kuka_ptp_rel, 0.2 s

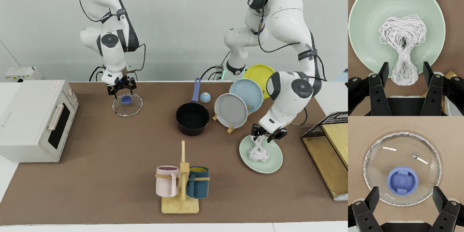R joints 12 -29 10 -161 5 132 -3, 321 -286 81, -1 -2 -100, 36 -93 2, 82. L joints 0 13 -7 -111 1 126 8, 606 387 90, -1 -1 -100, -20 -98 1, 61. Camera 1043 -39 889, -58 2 -81, 2 100 1

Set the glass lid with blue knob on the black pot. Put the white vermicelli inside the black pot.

R: PTP_REL {A1 -0.09, A2 -0.07, A3 0.05, A4 0.00, A5 0.05, A6 -0.06, A7 -0.07}
R: GRIP(82.6)
L: PTP_REL {A1 -0.13, A2 0.02, A3 0.07, A4 -0.08, A5 0.01, A6 0.09, A7 -0.06}
L: GRIP(60.4)
